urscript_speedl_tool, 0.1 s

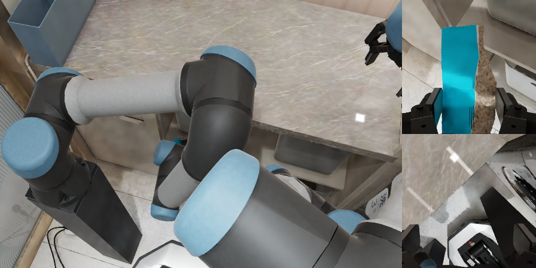R 377 633 456, 0 100 -2, 50 -2 -86, 85. L -55 1242 542, -29 83 47, 95 18 26, 48. Camera 947, 0 89 46, 100 0 0

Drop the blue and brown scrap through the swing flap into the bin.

speedl(in_tool([0.000, 0.000, 0.000, 0.00, 0.00, 0.00]), a=5) # right
rq_move(0) # right
speedl(in_tool([0.021, -0.050, 0.016, 0.09, 0.06, -0.14]), a=5) # left
rq_move(231) # left
